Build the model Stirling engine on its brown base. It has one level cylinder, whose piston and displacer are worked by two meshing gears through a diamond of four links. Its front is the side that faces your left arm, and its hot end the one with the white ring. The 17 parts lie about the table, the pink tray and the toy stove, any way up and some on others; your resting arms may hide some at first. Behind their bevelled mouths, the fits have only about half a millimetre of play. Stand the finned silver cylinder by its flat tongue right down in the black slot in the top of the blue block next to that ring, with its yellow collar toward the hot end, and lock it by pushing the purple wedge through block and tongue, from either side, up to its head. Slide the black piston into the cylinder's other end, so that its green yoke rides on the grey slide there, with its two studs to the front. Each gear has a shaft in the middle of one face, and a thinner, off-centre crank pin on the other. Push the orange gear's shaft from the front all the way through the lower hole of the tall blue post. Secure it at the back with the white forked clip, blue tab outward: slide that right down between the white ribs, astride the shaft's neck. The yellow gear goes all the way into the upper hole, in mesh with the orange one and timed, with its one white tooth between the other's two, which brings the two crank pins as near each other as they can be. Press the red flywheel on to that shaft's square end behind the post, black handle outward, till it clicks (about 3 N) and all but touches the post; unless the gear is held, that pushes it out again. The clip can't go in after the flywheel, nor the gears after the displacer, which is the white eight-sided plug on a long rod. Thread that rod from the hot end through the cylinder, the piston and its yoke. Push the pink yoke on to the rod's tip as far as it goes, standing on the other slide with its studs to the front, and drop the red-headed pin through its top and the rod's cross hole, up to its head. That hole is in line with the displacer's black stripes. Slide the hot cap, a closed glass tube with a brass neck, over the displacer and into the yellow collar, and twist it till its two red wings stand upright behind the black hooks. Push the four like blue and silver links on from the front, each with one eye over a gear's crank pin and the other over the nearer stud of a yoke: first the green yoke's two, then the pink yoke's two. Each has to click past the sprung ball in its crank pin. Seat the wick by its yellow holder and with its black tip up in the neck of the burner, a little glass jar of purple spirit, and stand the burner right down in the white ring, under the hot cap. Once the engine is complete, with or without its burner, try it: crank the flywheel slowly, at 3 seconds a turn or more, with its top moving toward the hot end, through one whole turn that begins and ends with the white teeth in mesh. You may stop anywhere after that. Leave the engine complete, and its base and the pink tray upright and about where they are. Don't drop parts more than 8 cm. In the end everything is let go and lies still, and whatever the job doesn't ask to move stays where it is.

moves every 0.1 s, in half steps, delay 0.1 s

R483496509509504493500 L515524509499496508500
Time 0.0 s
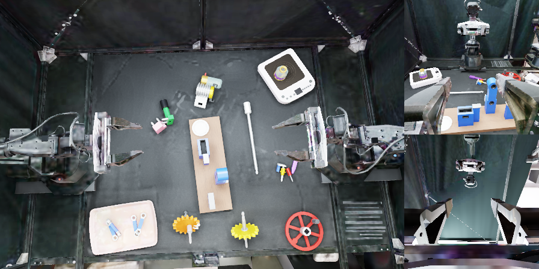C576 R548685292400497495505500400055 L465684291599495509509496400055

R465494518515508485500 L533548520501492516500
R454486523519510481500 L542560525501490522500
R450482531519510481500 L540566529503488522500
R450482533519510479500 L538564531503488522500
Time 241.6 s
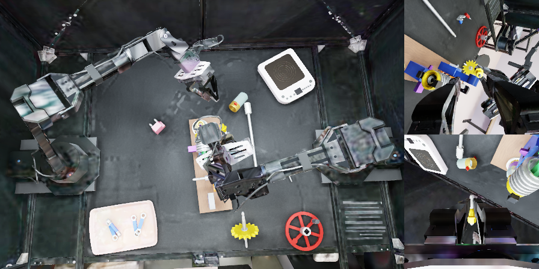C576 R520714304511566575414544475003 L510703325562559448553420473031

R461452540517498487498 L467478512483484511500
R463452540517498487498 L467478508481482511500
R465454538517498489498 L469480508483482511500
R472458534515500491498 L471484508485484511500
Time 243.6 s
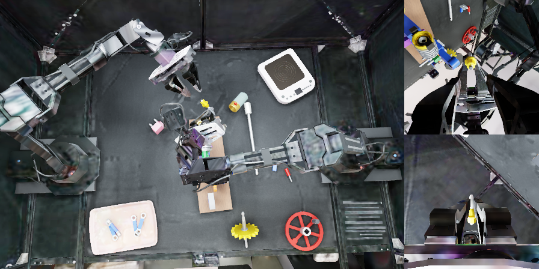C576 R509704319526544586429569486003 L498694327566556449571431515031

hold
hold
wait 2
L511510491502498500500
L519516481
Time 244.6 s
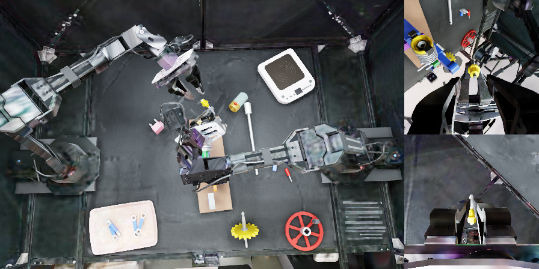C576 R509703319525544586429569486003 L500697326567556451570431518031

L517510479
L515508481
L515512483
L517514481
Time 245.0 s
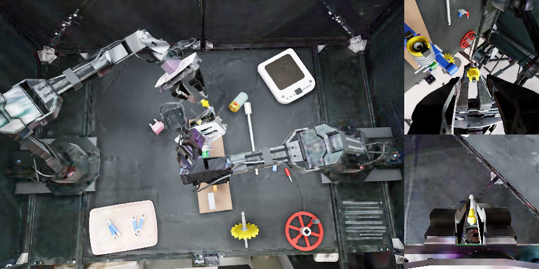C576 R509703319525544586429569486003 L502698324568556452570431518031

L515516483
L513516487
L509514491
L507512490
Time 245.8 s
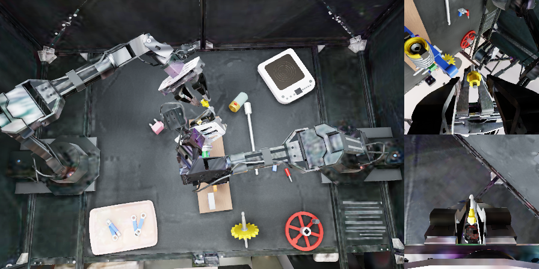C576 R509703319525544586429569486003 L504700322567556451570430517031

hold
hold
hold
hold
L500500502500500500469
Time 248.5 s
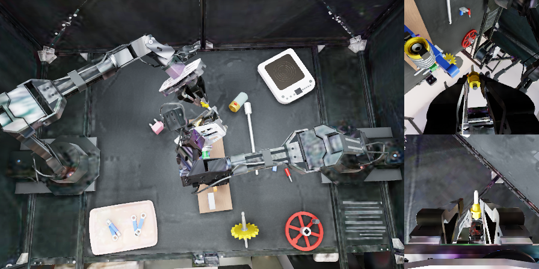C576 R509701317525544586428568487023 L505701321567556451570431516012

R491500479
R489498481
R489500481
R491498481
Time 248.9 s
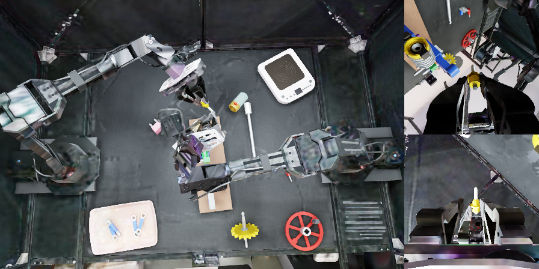C576 R508699313525544586428568486023 L505701321567556451570431516012

R491502481
R491500481
R491500483
R493504489
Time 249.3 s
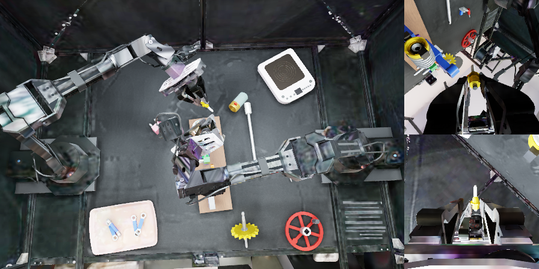C576 R508698310525544586428568486023 L505701321567556451570431516012

R495508492
R494508498
R494508498
R494508496
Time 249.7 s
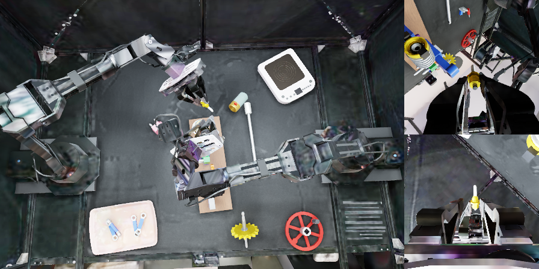C576 R507698310525544586428568486023 L505700321567556451570431516012

R494508496
R496506498
R498504498
hold
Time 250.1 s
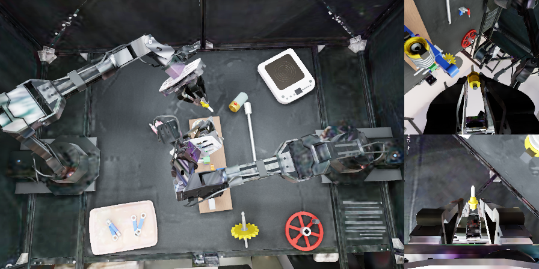C576 R507698309525544586429569486023 L505700321567556451570431516012

hold
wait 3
R513492491 L499520490501500516490
R525484482 L497538482502502532490
R545464479 L498548476503502540490
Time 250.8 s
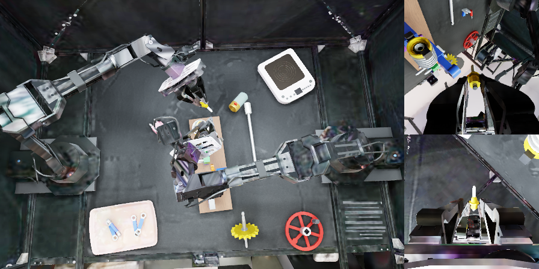C576 R507699308526543586429570486023 L504702321564559451573434517012

R559444482498500504500 L500556476505500542490
R547454491 L501544486504500530490
R546450507 L499536492504498526490
R549446515 L498536494504496526490
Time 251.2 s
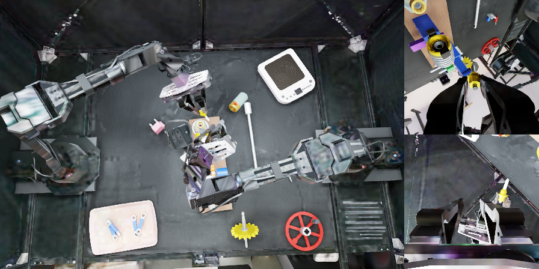C576 R515692305525544586429569485023 L503709317550572453585450515012

R557434520 L498540494506496528490
R541454515 L500530494505498520490
R539454523 L500530496505498520490
R542450529 L500532498506494524490
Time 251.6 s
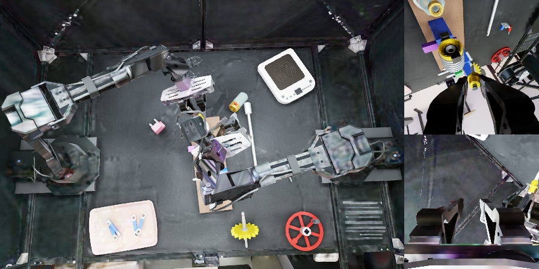C576 R522683307524545586428568485023 L502713316541580456591462516012

R552438535500500502500 L498538496510494529490
R538456531 L500528498507496518490
R536456534 L500528498509496519490
R537452541 L500532504511490523490
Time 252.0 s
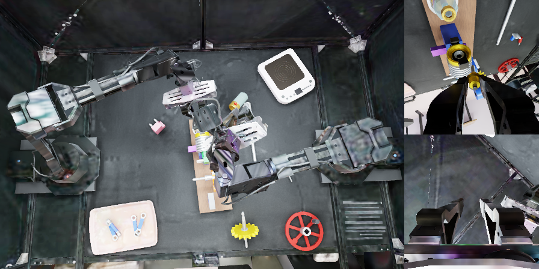C576 R528674311523545586428567484023 L502717315533586461594472518012

R547442547 L498534502512490527490
R534460536 L500526500509494519490
R530460538 L500526502511494517490
R529454544 L500528506513490519490
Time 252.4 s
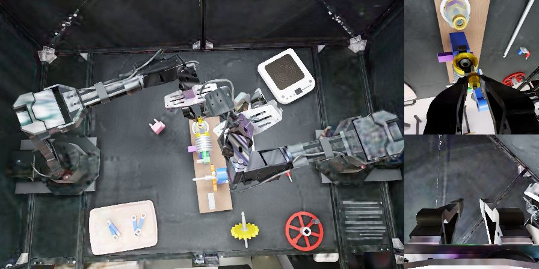C576 R534666317523545586428567484023 L501721315524591467596482521012

R536442555 L500534504517488523490
R525458540 L502526504511492517490
R503464542502504502500 L502524504513492517490
R483468543 L499526508515490517490
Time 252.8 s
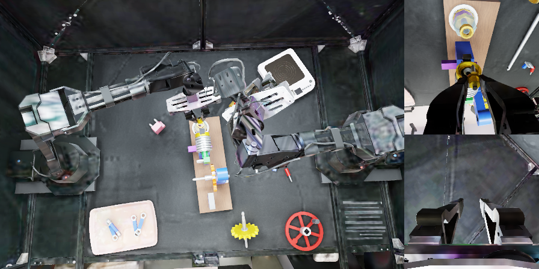C576 R538658324523545586428568484023 L501724316517595475596490526012

R477472549 L501526508517490517490
R479480541 L502522504513492515490
R486492523 L501528510517488515490
R491500511 L503532510521486517490
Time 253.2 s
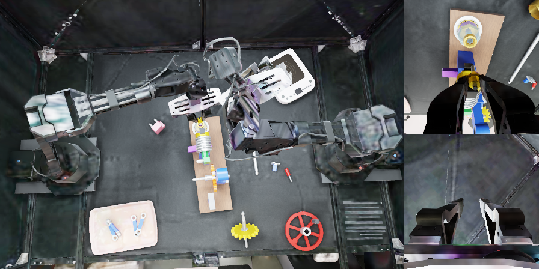C576 R535652330524545586428568485023 L501727317510598484595496531012

R494504506 L503532510521486515490
R496504506 L504528506517492511490
R498504506 L504524506512494507490
R496506506 L501526508510494507490
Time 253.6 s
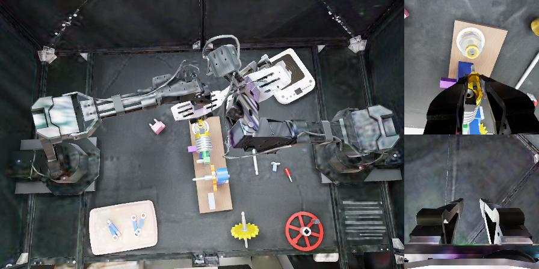C576 R535652330524545586428567485023 L501731318504600494593499537012

R498504504 L500528506508494507490
R498504504 L500528504508496507490
L500524502506498506490
L496520500504498506490
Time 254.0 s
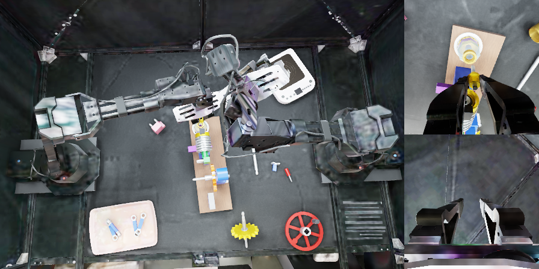C576 R535652331524545586428568486023 L502733319503600498592498539012

L494516500502498506490
L496514500
L496514500
L496514502
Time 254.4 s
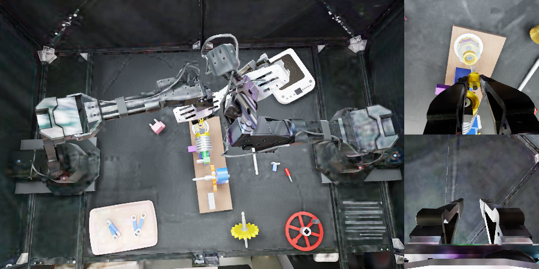C576 R535652331524544586428568486023 L502734319502600498592499539012

L496510500
L498506498
L498506500
hold
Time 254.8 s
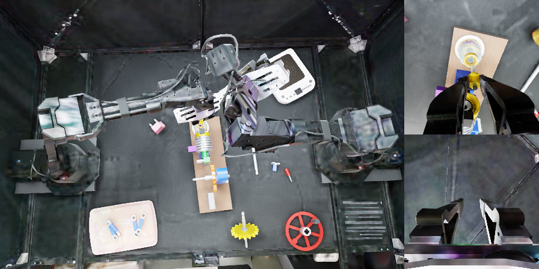C576 R535653331525544586428568486023 L502736319501600499592500539012

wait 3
L498504500
L500512502
L500514502
L498516502502500498490
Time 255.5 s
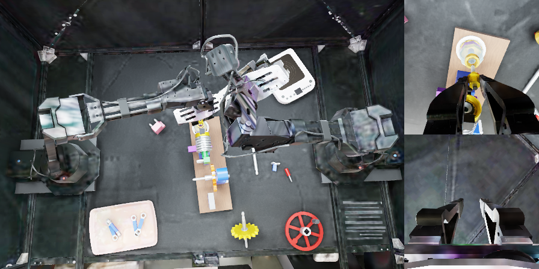C576 R535653331525544586428568486023 L501737319500600499592500539012

L498510502
hold
hold
L502496500
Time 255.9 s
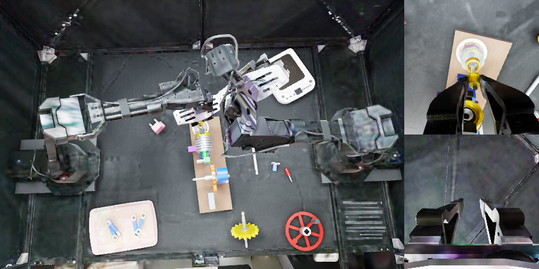C576 R535653331525544586428568486023 L501739319500600499592500540012

L500496500
L502494500
L502494500
L502496498
L502496498
L502496500
L502496500
hold
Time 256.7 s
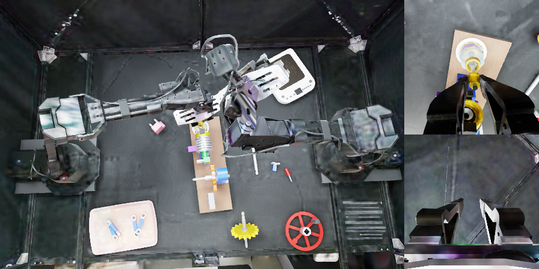C576 R535653331525544586428568486023 L501739319501600500592499539012

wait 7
L500502500
L502504502
L500508500
L500512500
L498518502
L496522500
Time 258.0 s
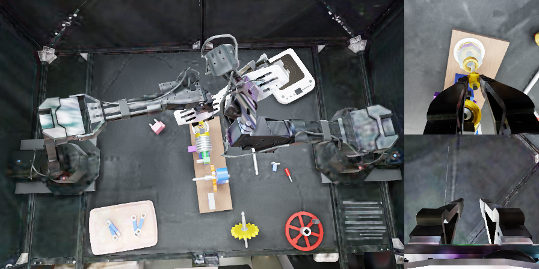C576 R535653331525544586428568486023 L502739319502600500592498539012

L496522500
L494526500
L494530498
L494530498
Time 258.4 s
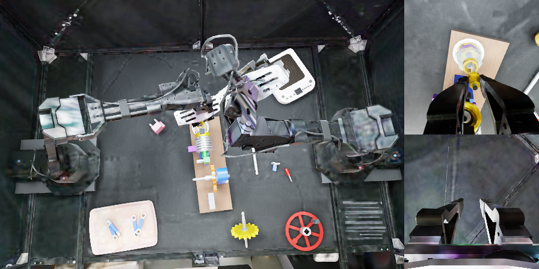C576 R535653331525544586428568486023 L502740319503600500592497540012

L496532498
L494536500498500506490
L494534500
L494534500
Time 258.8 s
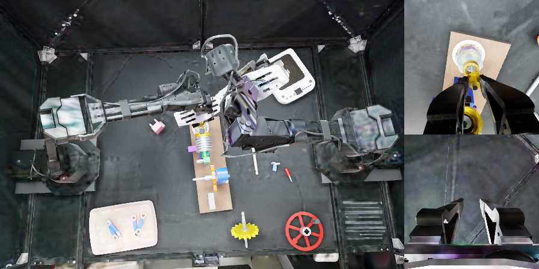C576 R535653331525544586428568486023 L502742319503600500592497540012

L494534500
L496532500
L494526502
L494524498
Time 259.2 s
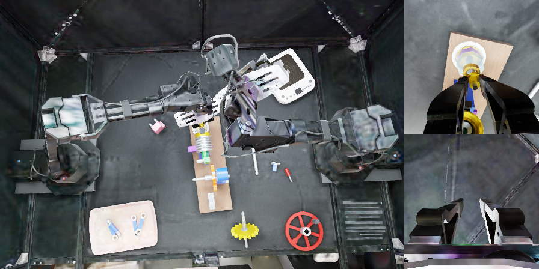C576 R535653331525544586428568486023 L502744319503600500592497540012

L494524498
L494524500
L494522502
L494522498
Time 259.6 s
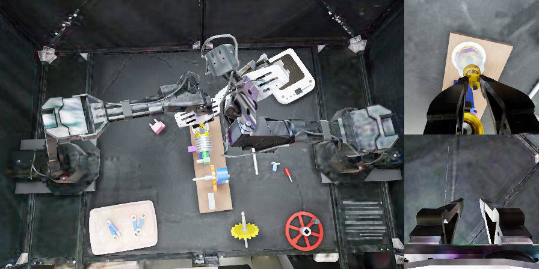C576 R535653331525544586428568486023 L502745319503600500592497540012

L496516500
L496508502
L498508500
L498508500
L496508502
L496508500
L498508502
L498508500
L498508500
L498508500
L498508500
L498510500
L498508500
L498504500
L500498500
L500498500500500500519
L502498500500500500519
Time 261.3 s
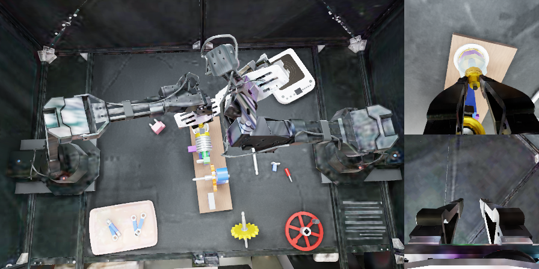C576 R535653331525544586428568486023 L501746319501600500592499540013

L502500500500500500515
hold
hold
hold
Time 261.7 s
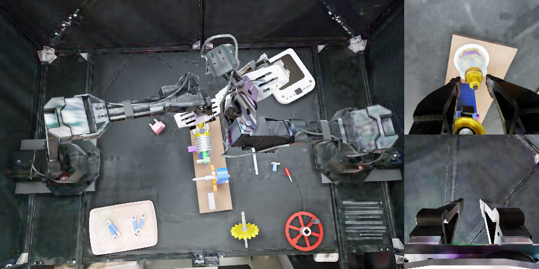C576 R535653331525544586428568486023 L501747319501600500592499540029

hold
L502476500
L500454500
L502436500
L504422502
L504440502
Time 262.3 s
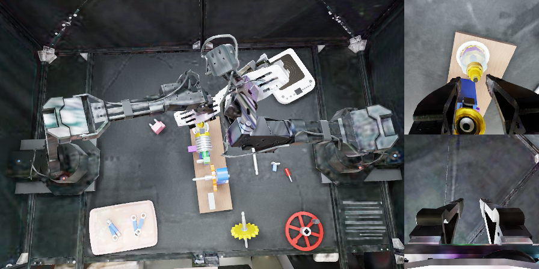C576 R535653331525544586428568486023 L501742319499600499592501540029

L502462502
L502478502
L504480502
L504480502
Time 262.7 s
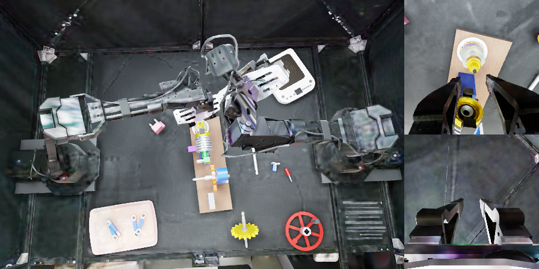C576 R535653331525544586428568486023 L501738319499600499592501540029

L502482502
L502484502
L502492500
hold
